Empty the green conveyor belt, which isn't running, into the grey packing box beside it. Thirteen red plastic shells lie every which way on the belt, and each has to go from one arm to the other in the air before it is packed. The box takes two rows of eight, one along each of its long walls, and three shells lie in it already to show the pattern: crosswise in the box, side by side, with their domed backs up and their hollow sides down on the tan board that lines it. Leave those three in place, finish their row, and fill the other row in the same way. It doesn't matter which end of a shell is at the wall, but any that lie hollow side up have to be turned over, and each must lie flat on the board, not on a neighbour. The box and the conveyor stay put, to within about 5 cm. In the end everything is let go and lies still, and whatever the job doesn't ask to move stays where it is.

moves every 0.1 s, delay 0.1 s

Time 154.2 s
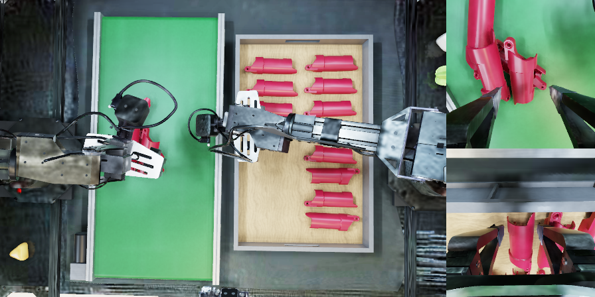C587 R517718274523597497498497400044 L453691262510598517596495472050

R495481500500499502500 L504525513
R492466501500499504500 L503522509
R491469501500500504500 L502515507
R492466499500496504515 L501511506
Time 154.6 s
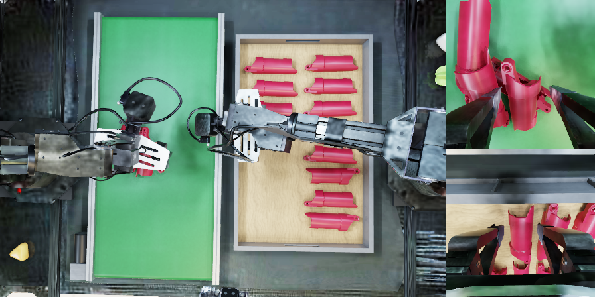C587 R517713274522597497498497400044 L454700265512598519596493471050

R494462496501491504515 L499510506
R493462496501491504510 L499508506
R492469491502486504500 L500503504500499499500
R490475488502481505500 L500499502500500498500
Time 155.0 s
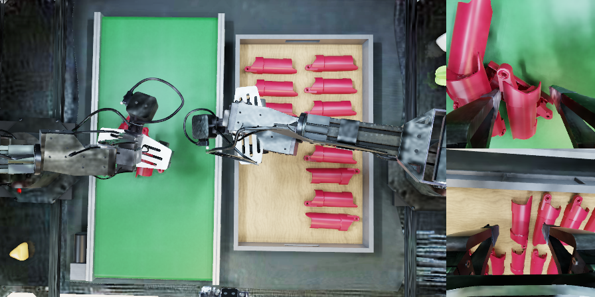C587 R516702274520598499506498400058 L455702265513597519596493471050

R490481485502477505500 L500498503
R490487484502476504500 L499498503
R490490485503477504500 L500499503500499499460
R490490485503477504500 L500499503500499499460
